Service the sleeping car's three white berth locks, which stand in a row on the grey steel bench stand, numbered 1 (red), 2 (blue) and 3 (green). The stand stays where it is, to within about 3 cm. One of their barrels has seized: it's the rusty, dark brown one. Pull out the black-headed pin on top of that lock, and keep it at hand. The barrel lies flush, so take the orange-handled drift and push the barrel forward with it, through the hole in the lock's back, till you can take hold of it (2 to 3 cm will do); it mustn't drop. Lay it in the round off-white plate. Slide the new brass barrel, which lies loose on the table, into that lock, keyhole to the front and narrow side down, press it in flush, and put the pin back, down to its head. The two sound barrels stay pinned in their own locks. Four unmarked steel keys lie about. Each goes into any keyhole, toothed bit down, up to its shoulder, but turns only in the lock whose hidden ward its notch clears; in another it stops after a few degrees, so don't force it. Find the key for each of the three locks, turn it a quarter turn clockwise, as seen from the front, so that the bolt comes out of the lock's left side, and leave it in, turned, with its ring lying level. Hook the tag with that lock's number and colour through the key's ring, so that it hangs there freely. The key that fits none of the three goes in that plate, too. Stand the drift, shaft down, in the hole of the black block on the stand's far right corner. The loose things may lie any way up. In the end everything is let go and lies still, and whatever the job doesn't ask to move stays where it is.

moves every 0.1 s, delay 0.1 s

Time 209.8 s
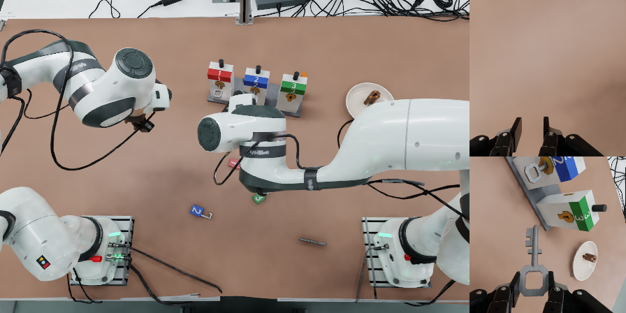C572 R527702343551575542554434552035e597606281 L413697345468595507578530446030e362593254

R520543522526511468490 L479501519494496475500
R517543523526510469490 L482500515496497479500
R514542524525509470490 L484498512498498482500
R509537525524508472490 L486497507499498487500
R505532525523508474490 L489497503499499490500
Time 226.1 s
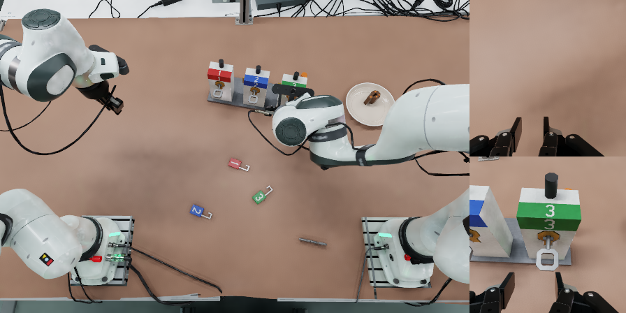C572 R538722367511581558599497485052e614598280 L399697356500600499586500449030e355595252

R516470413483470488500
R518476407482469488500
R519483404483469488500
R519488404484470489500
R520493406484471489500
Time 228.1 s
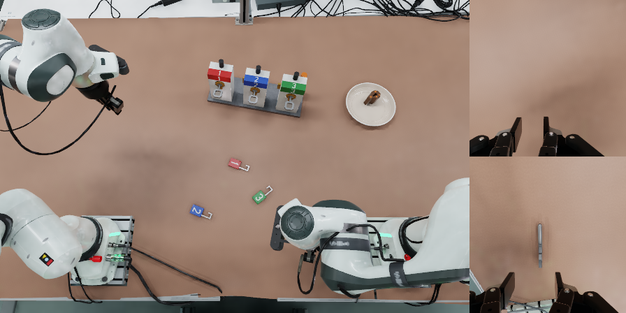C572 R557733258533594493522499597052e628593261 L399697356500600499586500449030e355595252

R503519501
R501511502
R499505502
R498503503501501503500
R498503503501501503500
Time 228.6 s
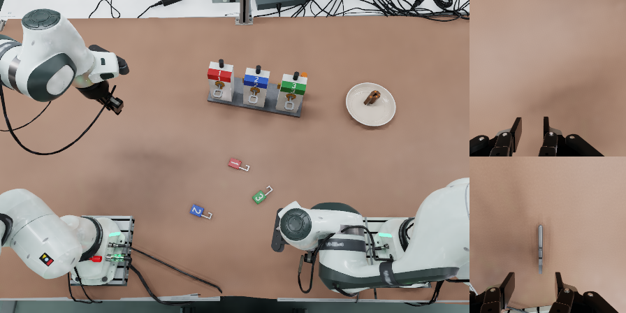C572 R559738257534594493521500598052e624593262 L399697356500600499586500449030e355595252

R498503503501501503500
R500502502
R501501502
R501500502
R501498502
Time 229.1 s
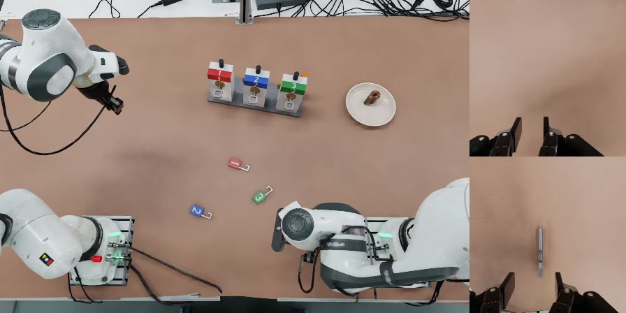C572 R558739257532595493522500598052e624593262 L399697356500600499586500449030e355595252

R500498502
R500497502
R500497502
R500498502
R501498502
R502499502
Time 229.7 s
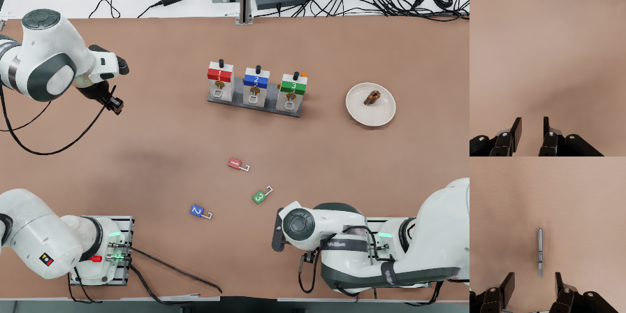C572 R558739258531595493522500598052e624593262 L399697356500600499586500449030e355595252

hold
hold
hold
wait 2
R497509501500499499494
R495519501500498499494
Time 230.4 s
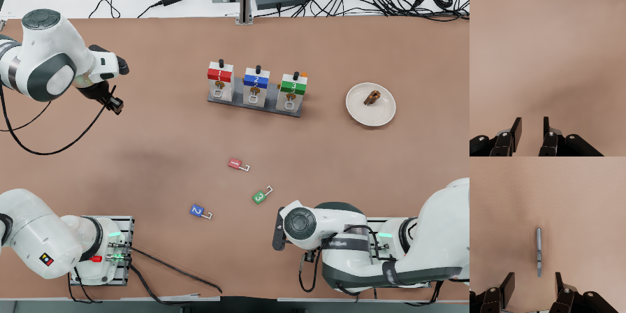C572 R558739258531595493522500597051e624593262 L399697356500600499586500449030e355595252

R491530502500497499494
R488540503500496499500
R488544504500496498500
R489545503500496498500
R488538503500497498500
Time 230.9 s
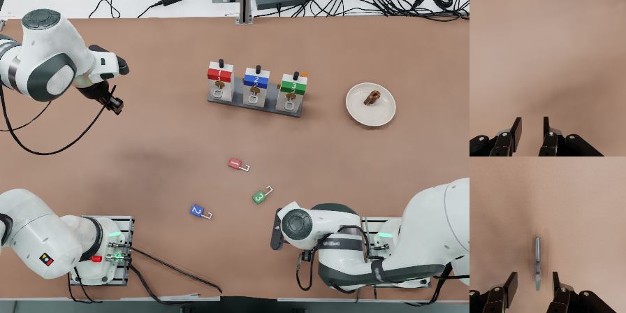C572 R557747258530595494522500598045e618595263 L399697356500600499586500449030e355595252

R487532502500497498500
R488524502
R488519502
R490515502
R490514502
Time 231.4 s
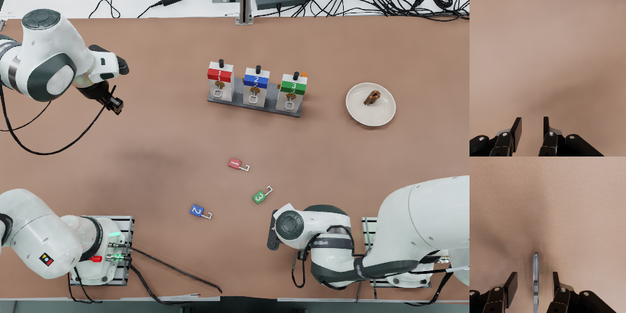C572 R556755259532595493521500598045e608598264 L399697356500600499586500449030e355595252

R491513502
R492512502
R492512502
R492511502
R492510502
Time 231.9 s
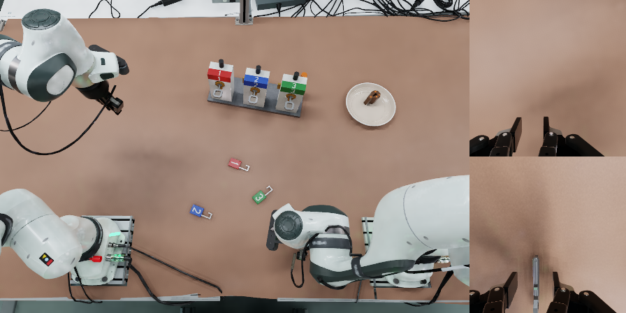C572 R556756259532595493521500598045e607598265 L399697356500600499586500449030e355595252

R492510502
R492510502
R494509501
R496507500
R498504500
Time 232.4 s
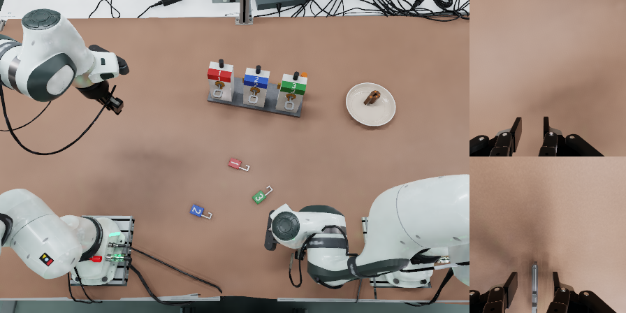C572 R554757259532595494519500598045e605599265 L399697356500600499586500449030e355595252

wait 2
R501497500
R501497500
R501497500
R501497500
R501497501
R501497501
R501497501
R502497500
R502498500
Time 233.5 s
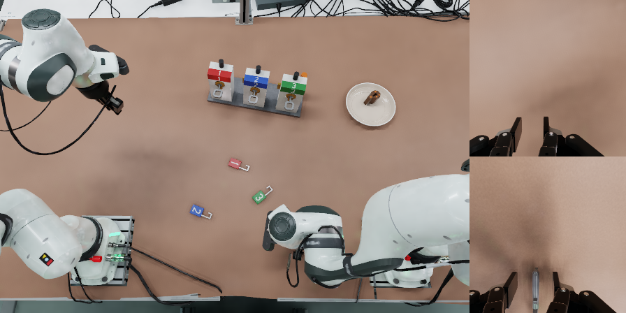C572 R553759259532594494519499598045e602600265 L399697356500600499586500449030e355595252

R503499500
R504500500
R504500500
R503500500
hold
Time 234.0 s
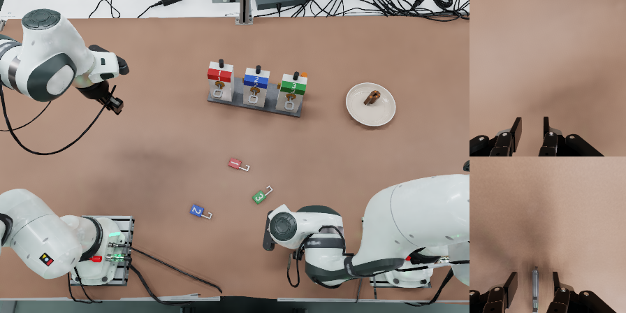C572 R554758259532594494519499598045e603600265 L399697356500600499586500449030e355595252

hold
hold
R500500500500500500460
R500500500500500500460
R500500500500500500460
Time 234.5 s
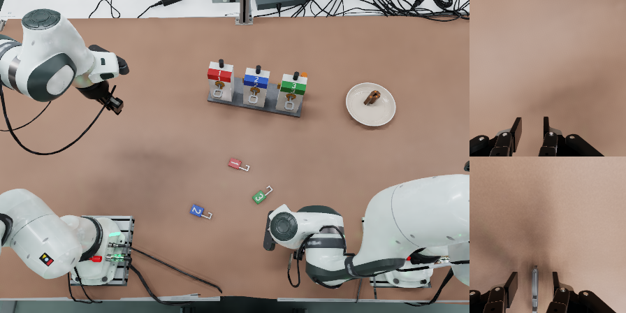C572 R554758259532594494519499598036e603600265 L399697356500600499586500449030e355595252

R500500500500500500471
R500500500500500500487
R500500500500500500492
R500500500500500500492
R500500500500500500492
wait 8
R500490500
R500480500
R500467500
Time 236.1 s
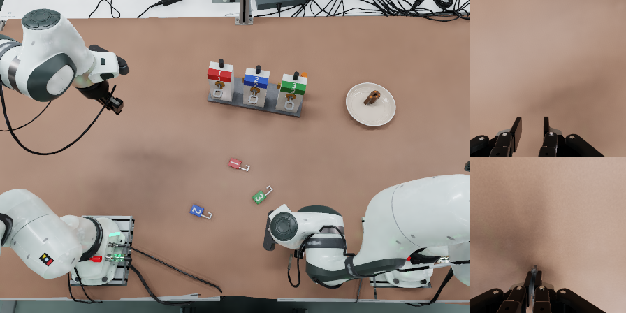C572 R554758259532594494519499598008e605599265 L399697356500600499586500449030e355595252

R500458500
R507450512499496501492
R515445523499493501492
R527449543498488501492
R537454559498485501492
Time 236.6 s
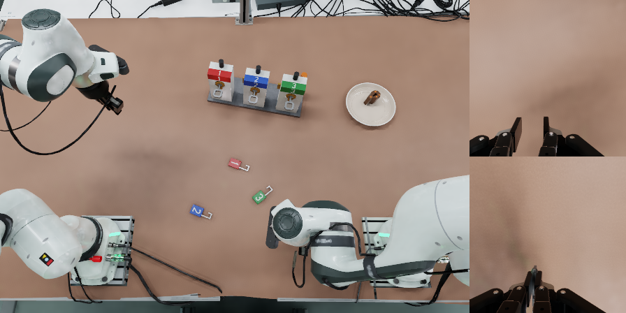C572 R556743263533594497516498599008e618595263 L399697356500600499586500449030e355595252

R544464570498485501492
R547472574498486501492
R547479574497486501492
R546484573497486501492
R545488572497487501492
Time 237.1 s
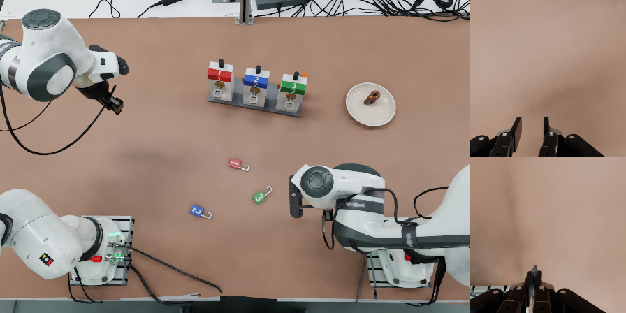C572 R572730290534594503500497600008e639592261 L399697356500600499586500449030e355595252

R545490573497487501492
R544493573497487501492
R543495574497488501492
R541498575497488502492
R540501576498488502492
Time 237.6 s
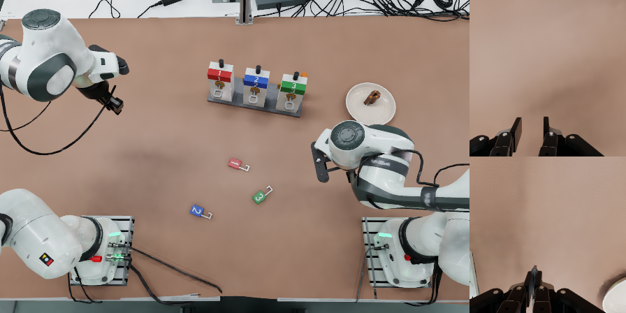C572 R591727319534594507487498599008e647593260 L399697356500600499586500449030e355595252

R540504577498487502492
R539506579498487501492
R539511582498487500492
R539515585498487499492
R538521585498486498492
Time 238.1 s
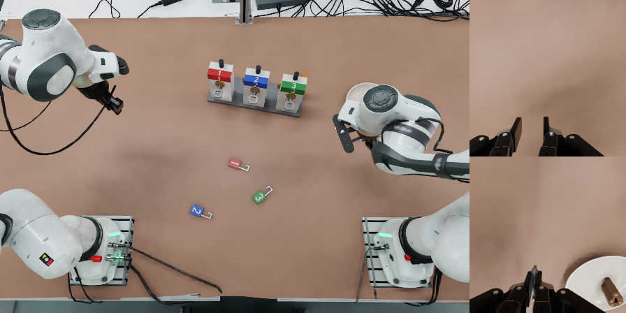C572 R608728345530595511474497596008e647593262 L399697356500600499586500449030e355595252

R537525584498486497492
R534529578498486497492
R532531573498486496492
R528535563499487496492
R524538556499487496492
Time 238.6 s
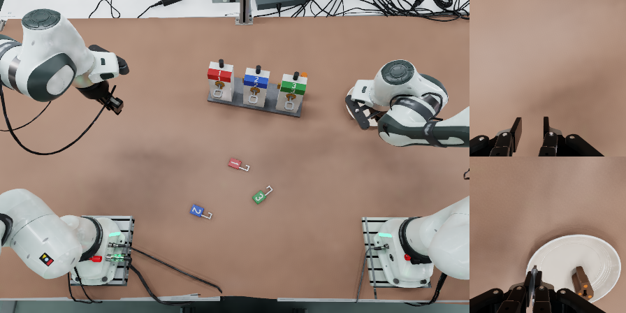C572 R622735369527595514460498592008e637594276 L399697356500600499586500449030e355595252

R517540543499490497492
R513540533499492497492
R508536525499495497492
R505531519500496497492
R504526517500497498492
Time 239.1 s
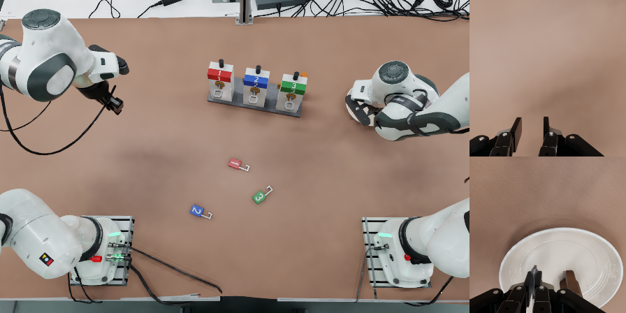C572 R626747378527595516453499588008e627598291 L399697356500600499586500449030e355595252

R504522516500497498492
R505520515
R505520515
R505518515
R505517515
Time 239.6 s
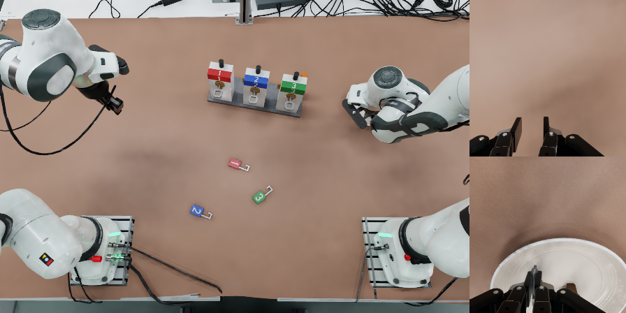C572 R626753378527595516451500587008e623601296 L399697356500600499586500449030e355595252

R505513515
R505510514
R504508514501500499514
R504506514501500499514
R504506514501500499514
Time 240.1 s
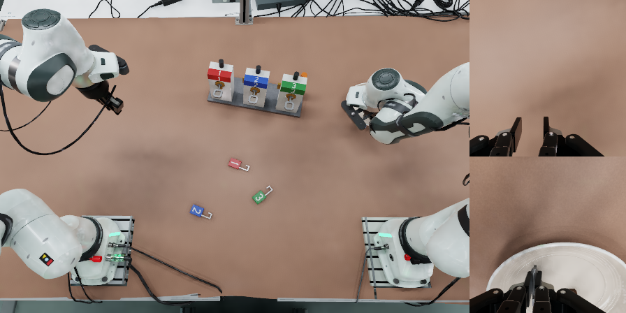C572 R626756379528595516451500587012e622603298 L399697356500600499586500449030e355595252

R504506513501500499505
R503507511
R502506507
R501505504
R500502501
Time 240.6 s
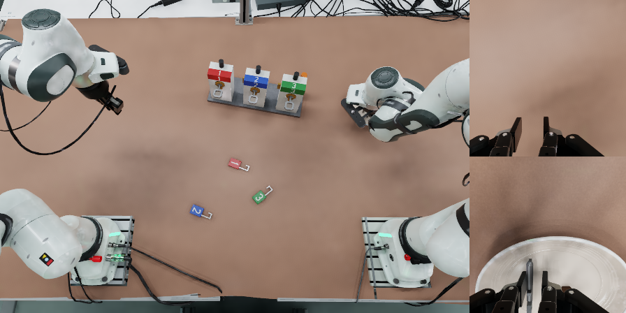C572 R627757382528594517451500587022e620604300 L399697356500600499586500449030e355595252

hold
R499497498
R499497498
R499497498
R499497498
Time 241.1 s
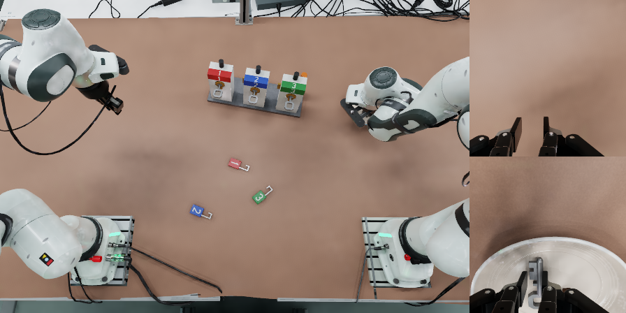C572 R627758382529594517450500587022e620605301 L399697356500600499586500449030e355595252

R499497498
R499497498
R499497498
R500497498
R500498497
R500499497
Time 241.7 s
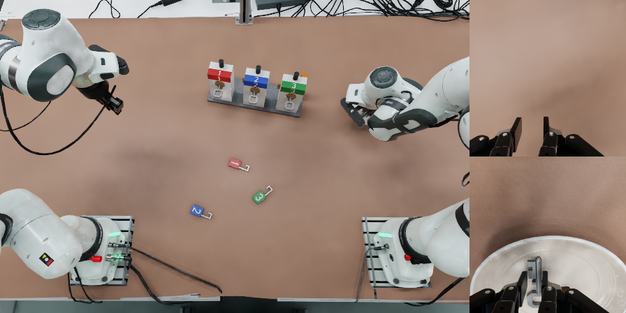C572 R627757383528594517451499587022e620605301 L399697356500600499586500449030e355595252

R501500496
R501501496
R501500496
R501500497
hold
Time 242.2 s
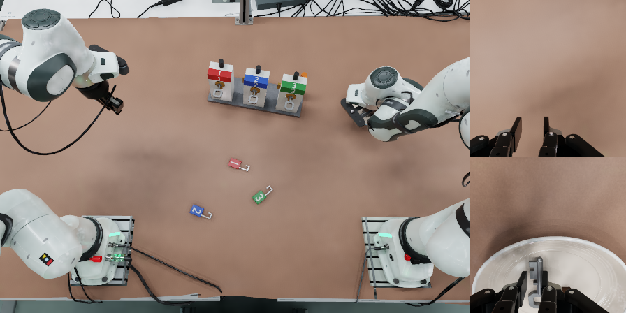C572 R627757382528594517451499587022e620605301 L399697356500600499586500449030e355595252

hold
hold
hold
R498490499 L509503496500500500540
R496481498 L519505491500501500540
R493471497 L535508484500503500540
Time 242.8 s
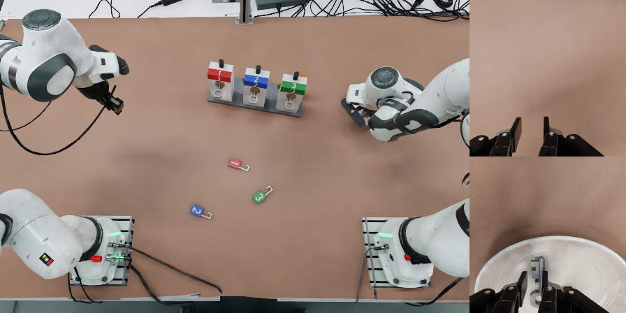C572 R627757382529594516451500587022e621604300 L399698356500600499586500449037e355595252

R491465495 L548509478499504501528
R488457492500503502500 L562510472498505501515
R486452489500508504500 L573511467497505501500
R484446483500518507500 L581513464496506501500
R484443479500526510500 L585516464495506502500
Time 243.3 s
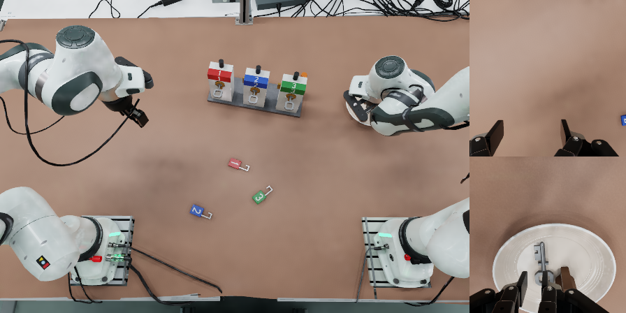C572 R625743380529595514458499591022e628598290 L417700347498600500582502443072e356594253

R483441473501533512500 L588519465495506502500
R483441469502537513500 L590520467494505503500
R483443466502538513500 L592519469494505503500
R484445465502537513500 L593519470494505504500
R486450468502535512500 L595521470494505504500
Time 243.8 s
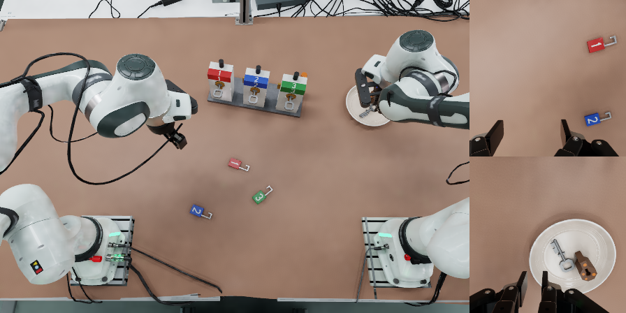C572 R620722369518598503498497600022e641593272 L447704331497600499577502436072e365592259

R488454471502533511500 L596523469494505504500
R490459476503530509500 L596525468493505504500
R493463480503527507500 L596527467493505504500
R495468485503524506500 L596531466493505504500
R496471488502521505500 L595533465492505504500
